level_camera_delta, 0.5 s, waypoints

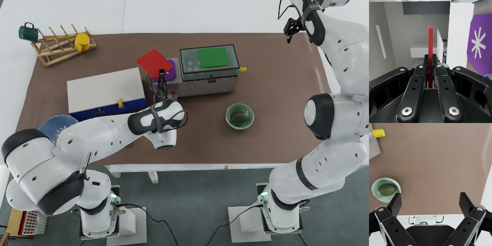R 465 811 767, 3 99 -11, 100 -3 1, 87. L -94 913 692, -8 1 100, -1 100 -1, 7. Camera 1163, 0 90 44, 100 0 0

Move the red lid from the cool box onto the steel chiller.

R500500500500500500501 L513544499500503499493
